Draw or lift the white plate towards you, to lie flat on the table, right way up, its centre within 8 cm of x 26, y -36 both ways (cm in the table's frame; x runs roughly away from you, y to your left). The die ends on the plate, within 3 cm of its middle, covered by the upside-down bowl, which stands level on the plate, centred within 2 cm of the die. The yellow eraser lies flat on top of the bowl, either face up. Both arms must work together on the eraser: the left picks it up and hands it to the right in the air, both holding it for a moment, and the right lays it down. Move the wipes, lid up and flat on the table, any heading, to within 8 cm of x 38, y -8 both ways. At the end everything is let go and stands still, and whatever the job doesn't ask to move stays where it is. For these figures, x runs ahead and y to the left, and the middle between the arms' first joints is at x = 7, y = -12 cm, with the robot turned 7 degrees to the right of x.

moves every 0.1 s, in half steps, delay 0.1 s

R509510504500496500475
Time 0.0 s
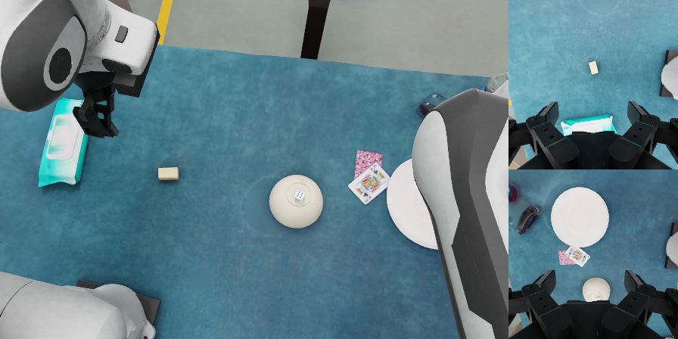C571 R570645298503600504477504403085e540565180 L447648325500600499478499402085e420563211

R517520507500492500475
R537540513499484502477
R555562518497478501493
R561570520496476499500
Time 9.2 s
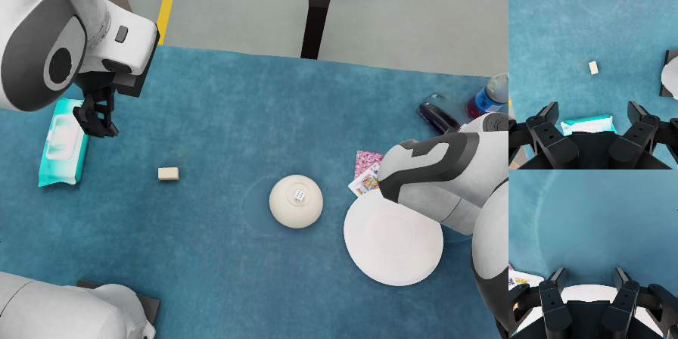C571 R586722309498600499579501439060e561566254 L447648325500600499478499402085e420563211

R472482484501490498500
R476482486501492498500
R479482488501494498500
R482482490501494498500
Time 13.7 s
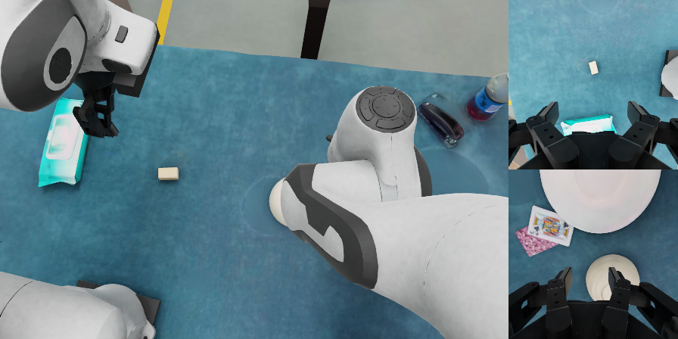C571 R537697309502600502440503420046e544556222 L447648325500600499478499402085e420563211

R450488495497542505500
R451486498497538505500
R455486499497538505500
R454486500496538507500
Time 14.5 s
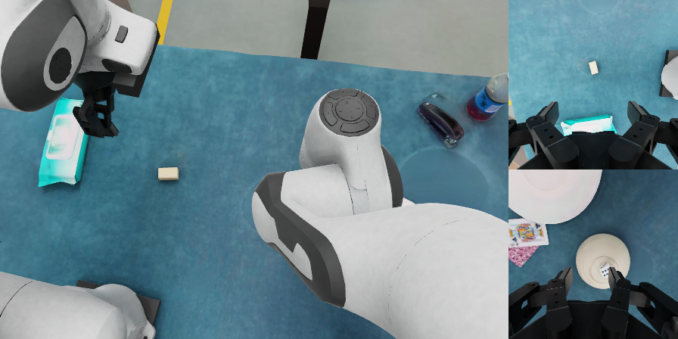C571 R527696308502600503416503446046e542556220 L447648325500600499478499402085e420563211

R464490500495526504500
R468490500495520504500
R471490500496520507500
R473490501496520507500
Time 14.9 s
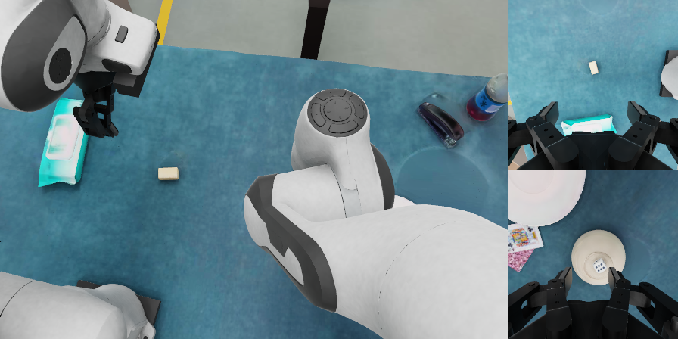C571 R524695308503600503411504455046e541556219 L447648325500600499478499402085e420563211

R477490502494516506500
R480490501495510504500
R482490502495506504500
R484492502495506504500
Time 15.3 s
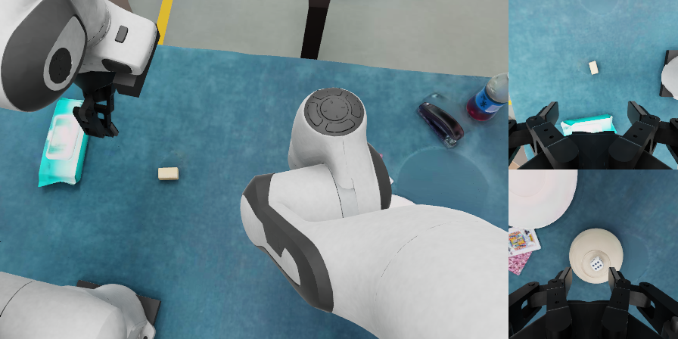C571 R523695307502600503409503460046e541556219 L447648325500600499478499402085e420563211

R484492502495504504500
R486492500495504504500
R486492500495504504500
R487492501495504504500
R486492503497504505500
R486492503497504505500
R486492503497504505500
R486492503497504505500
R486492503497504505500
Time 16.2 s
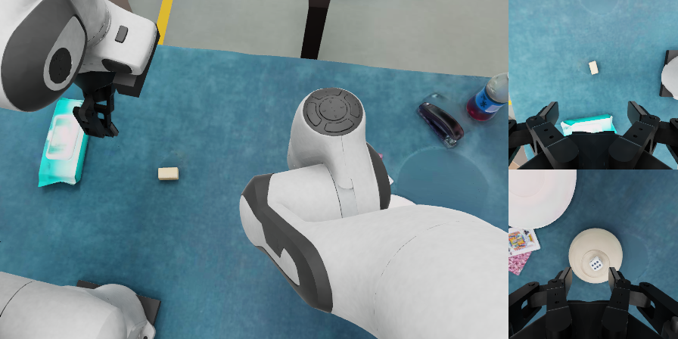C571 R523695307502600502408503460046e541556219 L447648325500600499478499402085e420563211

R487492501495502504500
R490494500
R496498499
hold
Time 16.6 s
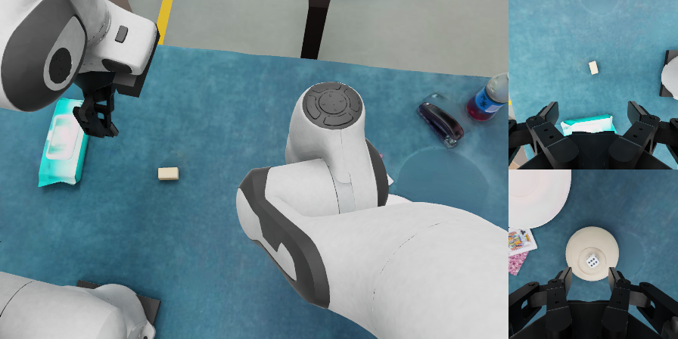C571 R521694308501600501408501462046e541556219 L447648325500600499478499402085e420563211

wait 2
R499504497499494502500
R498506499499488502500
R499514497500474500500
R499522497500464500500
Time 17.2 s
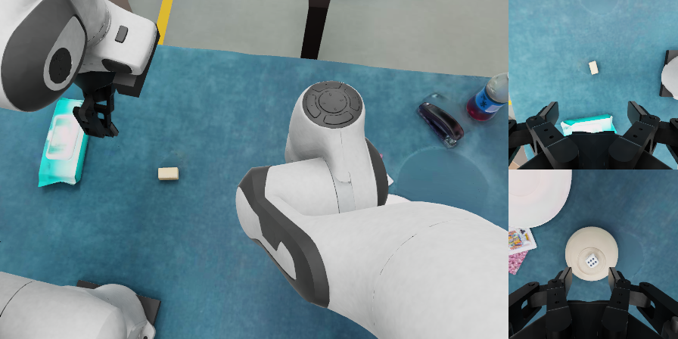C571 R521694308501600501409501459046e541556219 L447648325500600499478499402085e420563211

R499530497500456500500
R499538497500452500500
R500546500500448500500
R502550501502448501500
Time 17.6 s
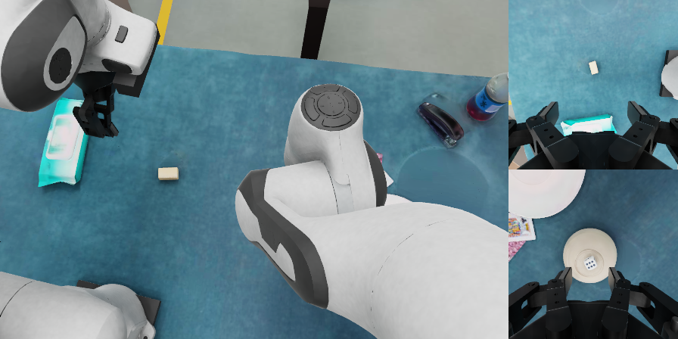C571 R521695307500600500418500442046e541556220 L447648325500600499478499402085e420563211

R502544504502460501500
R505542503500464500500
R507538504501466498500
R507536507503464499500
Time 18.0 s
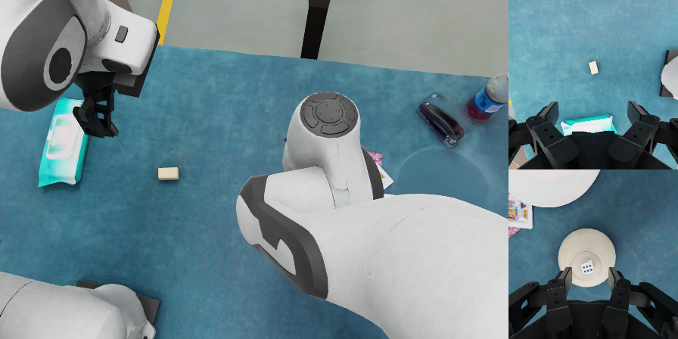C571 R520699306500600500431500428046e541557224 L447648325500600499478499402085e420563211

R506536506503462499500
R506538506503458499500
R507534504503468499500
R505530503502474501500
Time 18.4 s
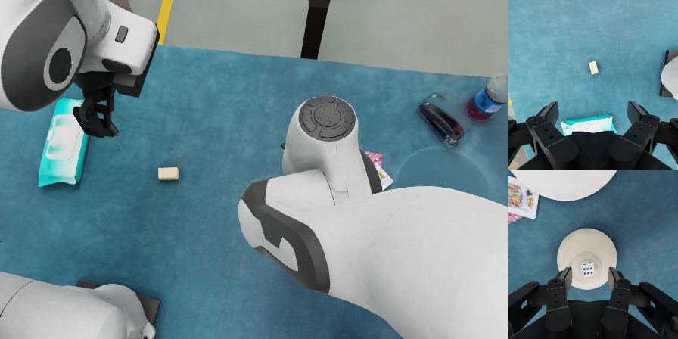C571 R520702306500600500443500418046e542557227 L447648325500600499478499402085e420563211

R505528503502478501500
R506524506503484499500
R506522506503488499500
R506520506503492499500
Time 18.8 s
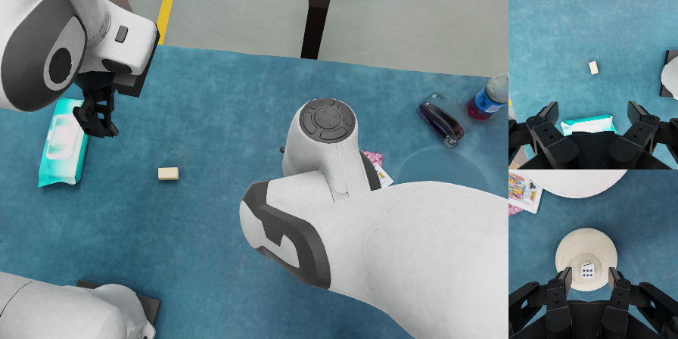C571 R520703306499600500450500413046e542557229 L447648325500600499478499402085e420563211

R505518503503492499500
R507518504503492499500
R507518504503494499500
R507518504503494499500
R507518504503494499500
R507518504503494499500
R507518504503494499500
R507518504503494499500
R505518503
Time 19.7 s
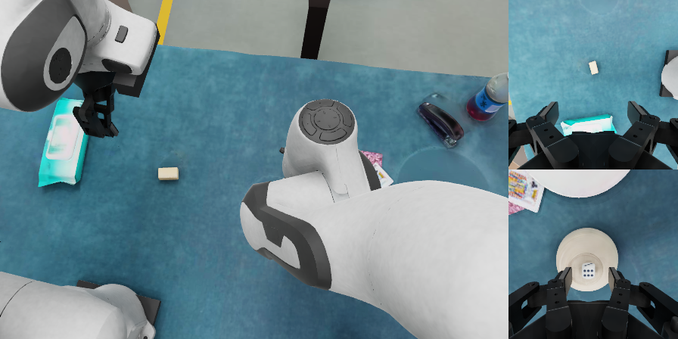C571 R520703306500600501451500413046e542557229 L447648325500600499478499402085e420563211

R502514501
R499508502
hold
R499498504
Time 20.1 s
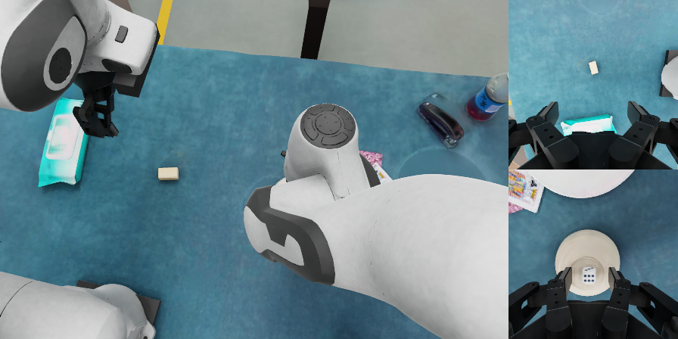C571 R521706306500600501452500412046e542558232 L447648325500600499478499402085e420563211

R499498504
R499498504
R499498504
R499498504
R499498504
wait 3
R499498502500500500460
R499498502498500499460
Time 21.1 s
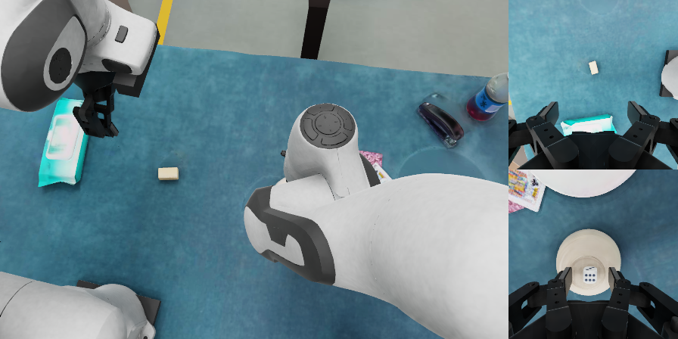C571 R521705306500600501453501412045e543558232 L447648325500600499478499402085e420563211

R500500500498500499460
R498500499498500499472
R499500497497502501484
R499500497497502501483
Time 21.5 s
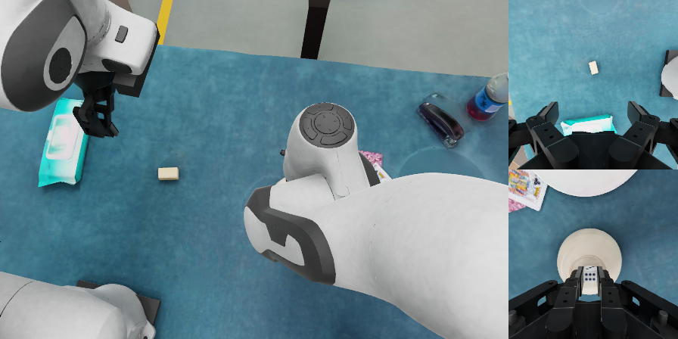C571 R521705307500600501453501411017e543558232 L447648325500600499478499402085e420563211

R499500497497502501483
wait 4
R499488497
R499476497
R514464490497510501490
R531452482500516500490
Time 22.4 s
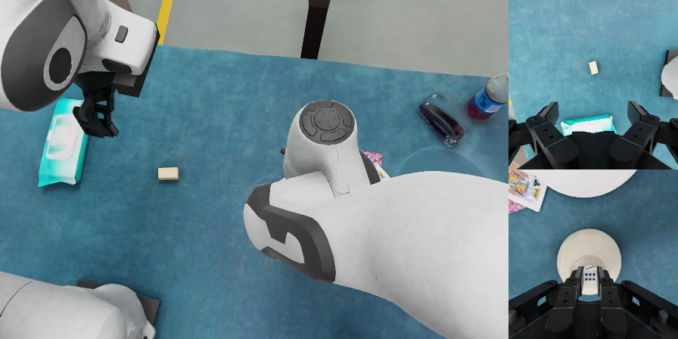C571 R521705307500600500452500412017e543558231 L447648325500600499478499402085e420563211

R558462472500524500490
R578476459501530498490
R590494450501534498490
R597506442499536497490
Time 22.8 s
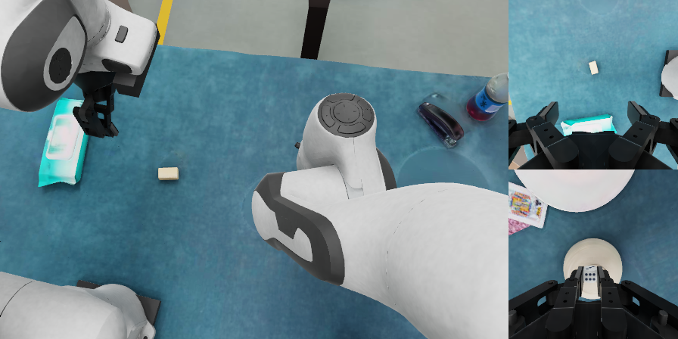C571 R527702305499600498443498418017e543557227 L447648325500600499478499402085e420563211

R599512443499538497490
R598512448501538498490
R572506462503530499490
R572508462504532498490
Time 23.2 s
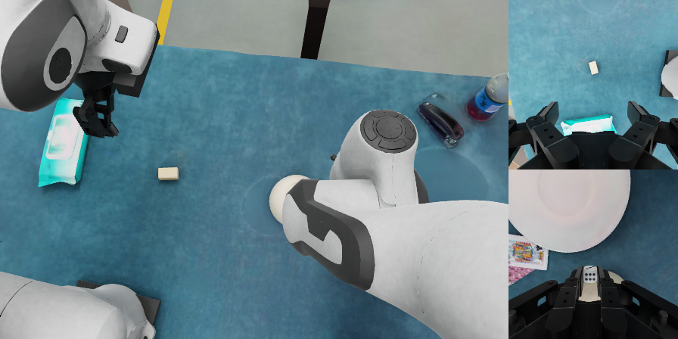C571 R541705298499600494431496428017e545556224 L447648325500600499478499402085e420563211

R575508461504532498490
R585510456504536498490
R571506463505530496490
R573510463505530496490
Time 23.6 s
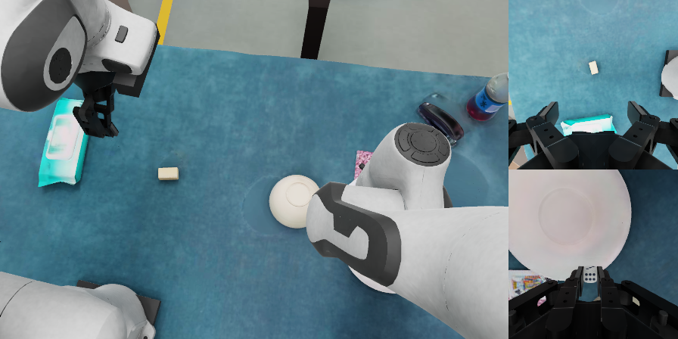C571 R551707293498600493421494439017e546556224 L447648325500600499478499402085e420563211

R572512464505530496490
R573514463505530496490
R564512466503526495490
R551520471503520495490
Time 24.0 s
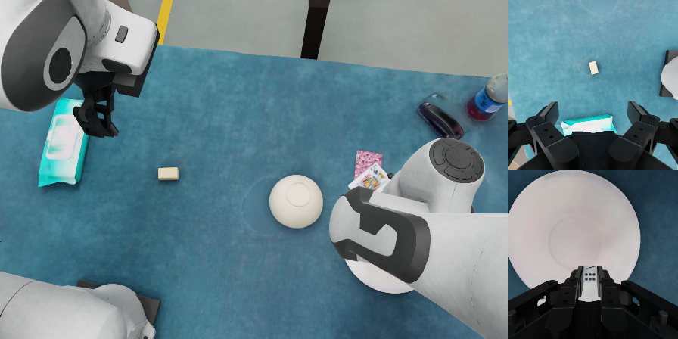C571 R560709289497600493414494450017e548556224 L447648325500600499478499402085e420563211

R538526480503514495490
R528532483502512497490
R523534484501510496490
R521532487499508497490
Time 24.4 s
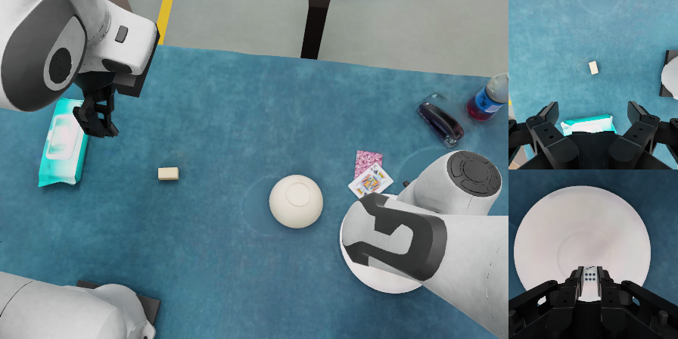C571 R566712287497600494411495456017e550557226 L447648325500600499478499402085e420563211

R519526489499508497490
R514524493502506497490
R511522498502504497490
R510522500
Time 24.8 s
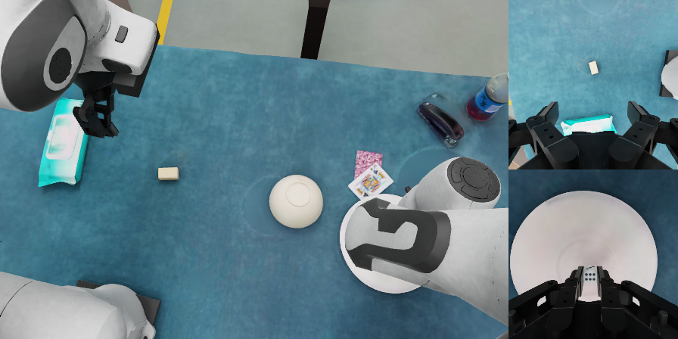C571 R567716285498600493410495457017e552557231 L447648325500600499478499402085e420563211

R507518500
R507512500
R508508503
R508504503
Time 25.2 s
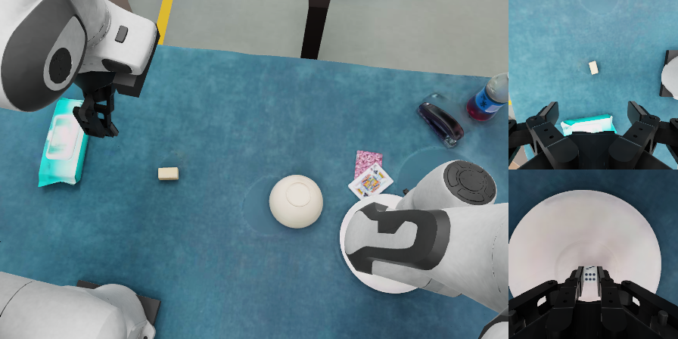C571 R567718285498600493410495457017e554558234 L447648325500600499478499402085e420563211

R508502503
R508502503
R508502503
R508502503
R508502503
R508502503
R507502500
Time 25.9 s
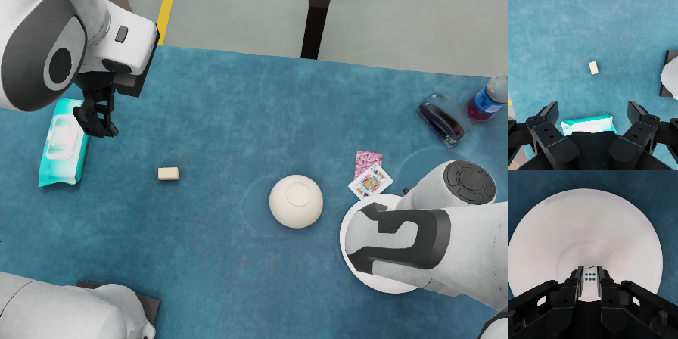C571 R568718285498600493409495458017e554558235 L447648325500600499478499402085e420563211

R503502499
hold
R497502498
R496500499
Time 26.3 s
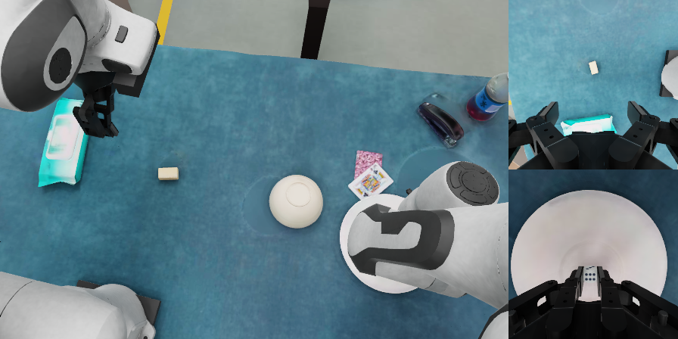C571 R569718285498600494409496459017e554558235 L447648325500600499478499402085e420563211

R496500499
R496500499
R496500499
R496500499
R496500499
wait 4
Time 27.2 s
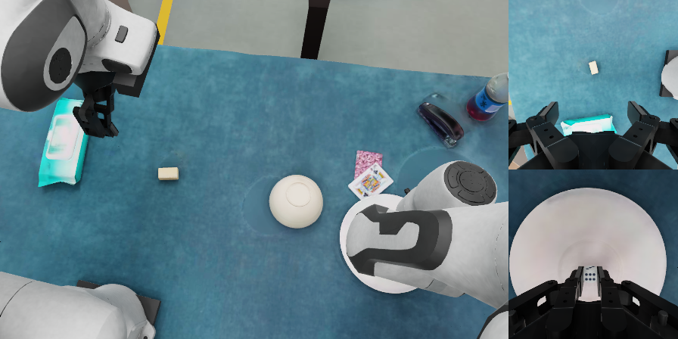C571 R568718286499600494409496459017e554558235 L447648325500600499478499402085e420563211

hold
R499500497500500500525
R499500497500500500525
R499500497500500500525
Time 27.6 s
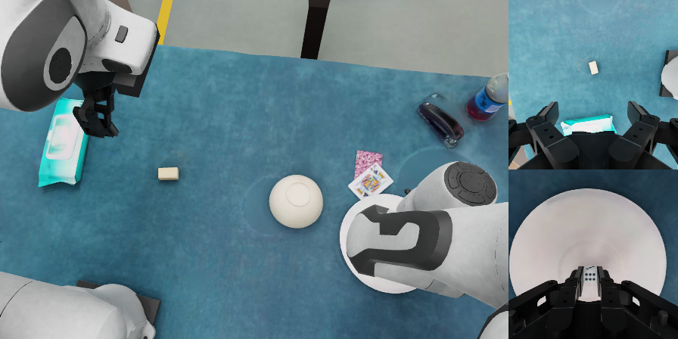C571 R568718285499600494409496459021e554558235 L447648325500600499478499402085e420563211

R501500498500500500516
hold
hold
hold
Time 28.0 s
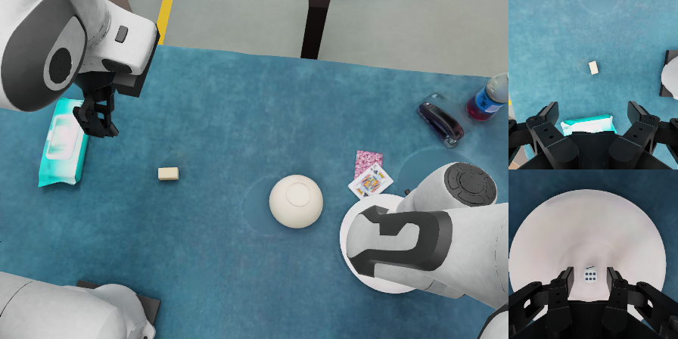C571 R568718285499600494409496459042e554558235 L447648325500600499478499402085e420563211

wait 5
R500486500
R500474500
R495440504500502500522
R489404505500502500522
R463388519501508498521
R434382533504512498507
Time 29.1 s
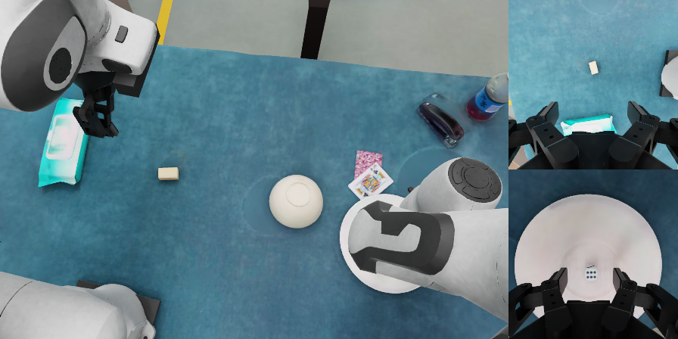C571 R569714285499600493408496460060e551557230 L447648325500600499478499402085e420563211

R408408539504514498500
R394438539503516499500
R392464538502516501500
R392480538498518503500
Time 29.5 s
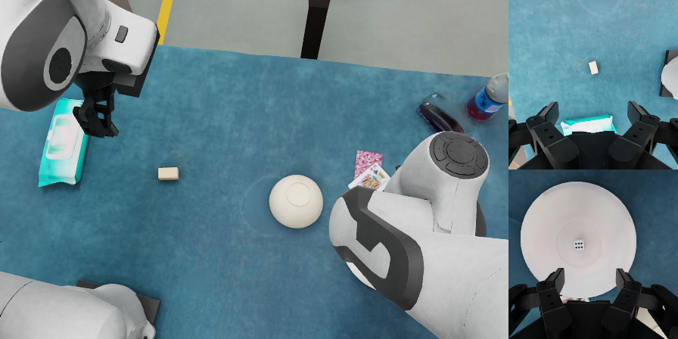C571 R559702291502600495406500466064e543556215 L447648325500600499478499402085e420563211

R394484539497518505500
R394488542496518507500
R390490544496518507500
R386494544494518506500
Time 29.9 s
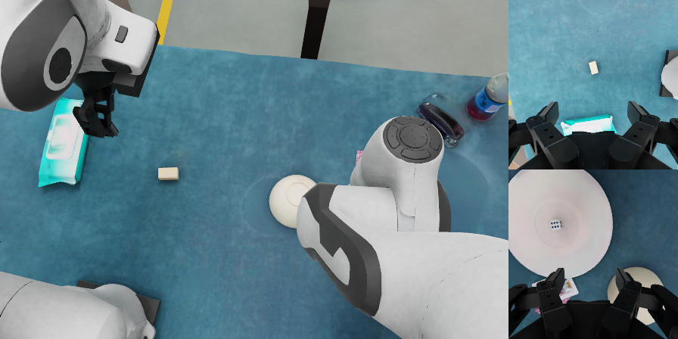C571 R547700297504600497404503474064e541556215 L447648325500600499478499402085e420563211

R387494542493518507500
R388502540493516507500
R398506537494516506500
R411510532492514504500
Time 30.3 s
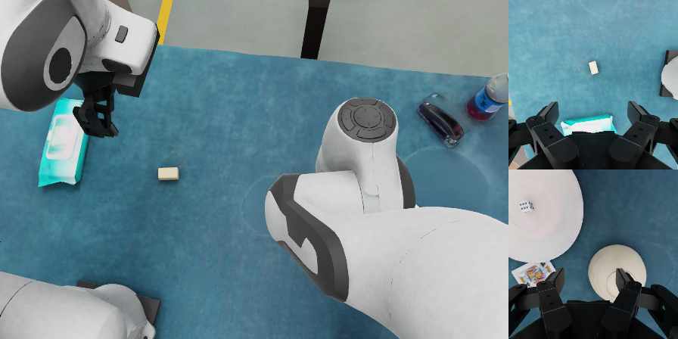C571 R533699303503600497402503482064e540556221 L447648325500600499478499402085e420563211

R435508521492508504500
R453518516493506503500
R466524511493504503500
R473528508
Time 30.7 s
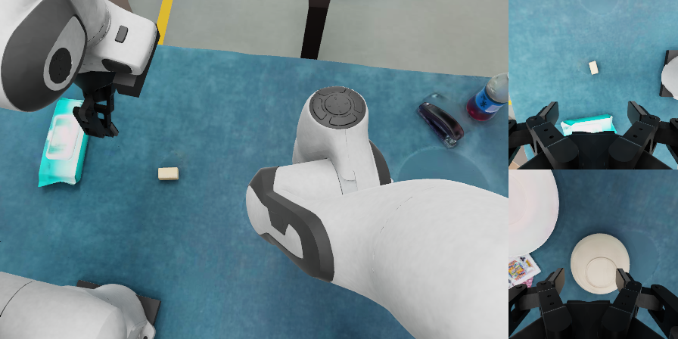C571 R525701306502600495401502487064e541557228 L447648325500600499478499402085e420563211

R473526508
R474524509
R479518510
R482516509
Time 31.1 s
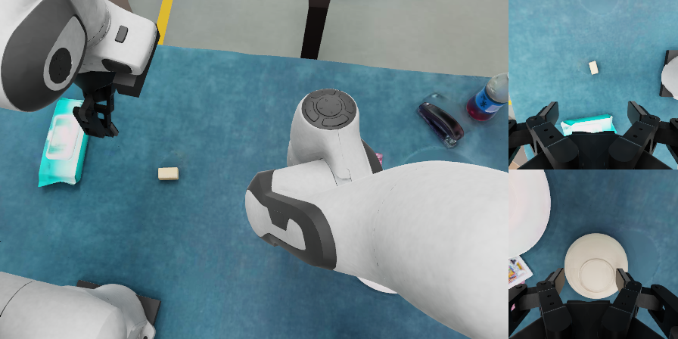C571 R523705307502600494401501487064e543558233 L447648325500600499478499402085e420563211

R484516509
R487516508
R490512508
R493508507
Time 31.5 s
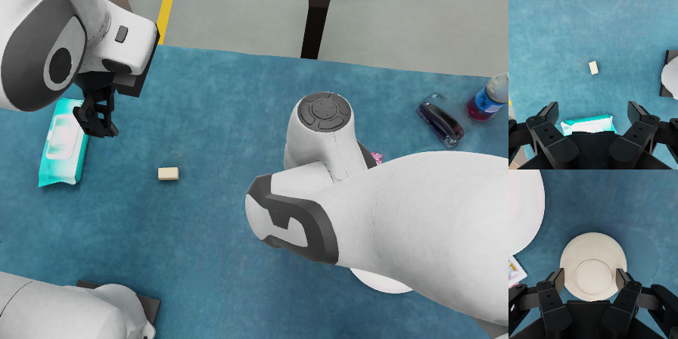C571 R522708307502600494401501487064e543559237 L447648325500600499478499402085e420563211

R494502508
R494500508
R494498508
R494498508
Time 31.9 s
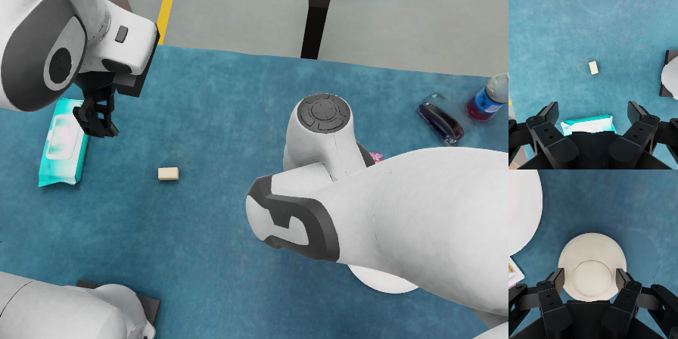C571 R522709307501600494401501487064e544559238 L447648325500600499478499402085e420563211

R494498508
R494498508
R494498508
R496500507
R495500504
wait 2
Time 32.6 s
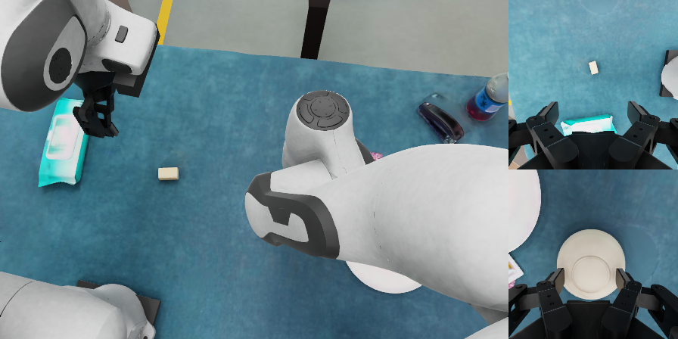C571 R521708308501600494401500487064e544559238 L447648325500600499478499402085e420563211

hold
hold
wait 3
R501500498498500499460
R501500498500500500460
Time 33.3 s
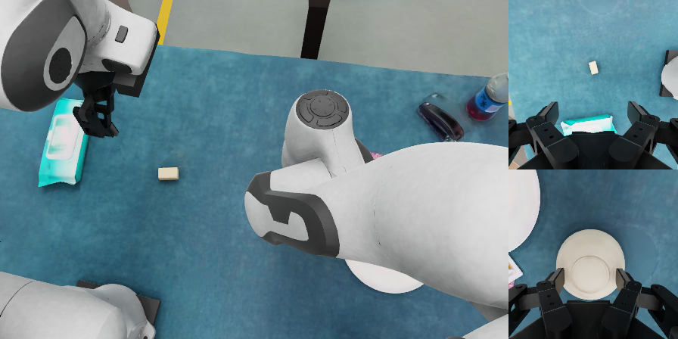C571 R521709308501600494401500488063e544559239 L447648325500600499478499402085e420563211

R501500498500500500460
R499498494500500500460
R500504490500502500460
R501502491500502500460
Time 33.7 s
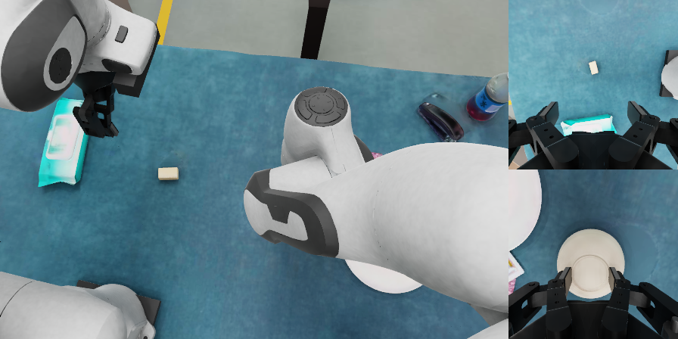C571 R521708308501600494401501487046e544559238 L447648325500600499478499402085e420563211

R500500493500502500460
R500500493
R500500493
R500500493
R500500493
R500500493
R500500493
R500500493
R500500493
R500500493
R500500493
R500500493
R500500493
R500500493
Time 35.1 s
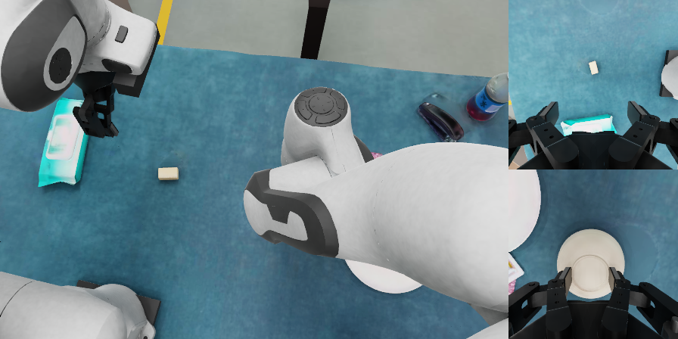C571 R521708308501600494401501488046e544559238 L447648325500600499478499402085e420563211

R502500494
hold
hold
hold
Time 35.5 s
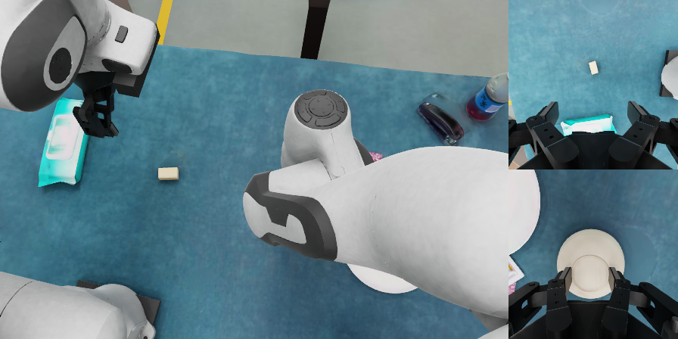C571 R521708307502600494401501489046e544559237 L447648325500600499478499402085e420563211

hold
R501488503 L501514498500498500469
R501474503 L501526498500496500469
R506452502 L504556498500492500471
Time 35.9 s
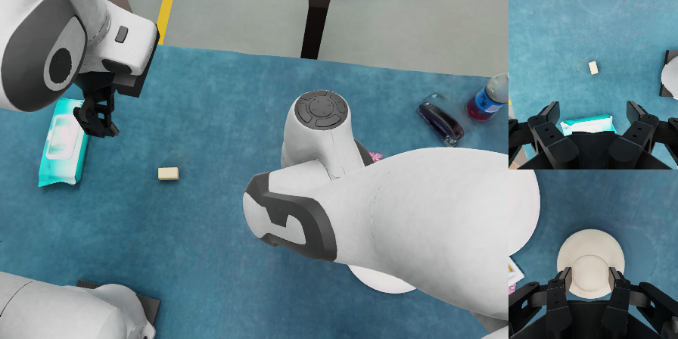C571 R521708307501600493401501490046e543559236 L447648325499600498478498402075e420563211

R513428502 L507580500503488499486
R517418507504496498490 L509586501503486499500
R535426502506496499490 L513596499500486500500
R551438493506498499490 L513598499500486500500
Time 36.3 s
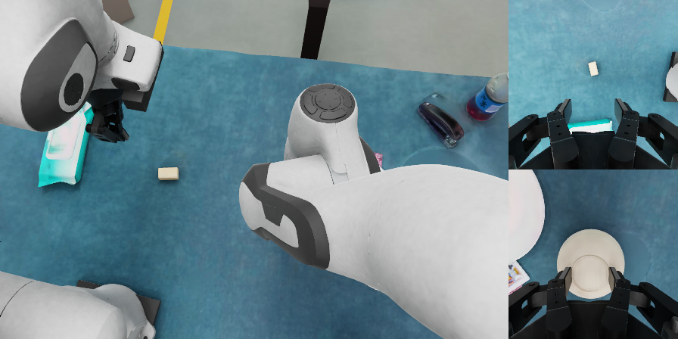C571 R522702305501600491400500491046e542557230 L447657324499600499481499402054e420562212

R564454483 L516602501500484500500
R578466478504500498490 L516604501500484500500
R583476474 L514606500498484499500
R586480473504500501490 L514606500499484497500
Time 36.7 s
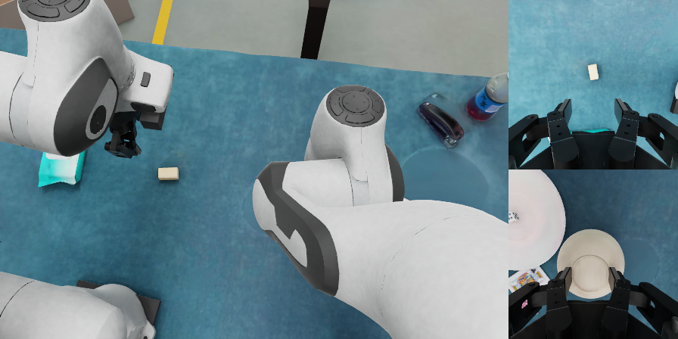C571 R531697301501600492400501492046e540556219 L448671323499600500487500401054e422560218

R588480473504500501490 L513606502499482497500
R590480474504502501490 L513606502500482500500
R593480476 L512606501500482500500
R594480475503502499490 L512600501498484499500
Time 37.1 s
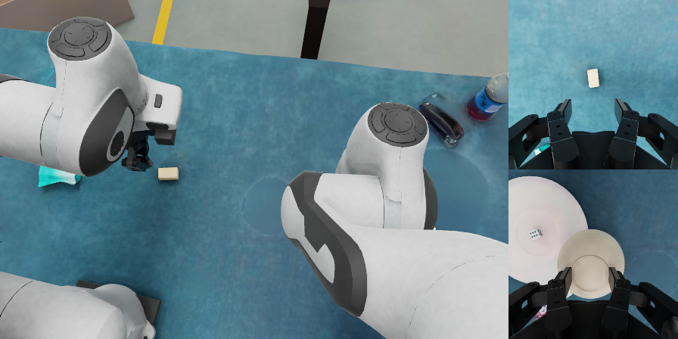C571 R542697295501600492400500494046e540556212 L449686322499600500493500400054e425557229

R598480472 L511596502498484499500
R594480475503500499490 L508586503498484499500
R596486476504500498490 L508568503500486500500
R592492478 L507552504500488500500
